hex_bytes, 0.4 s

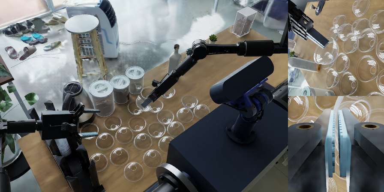R 7 892 756, -65 74 -18, 25 43 87, 3. L -174 780 565, 87 36 32, -13 82 -56, 84. Camera 1114, 0 74 67, 100 0 0

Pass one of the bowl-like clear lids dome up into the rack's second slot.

87C74E83F8E583B8E6F7375081083B8EB81E55B000
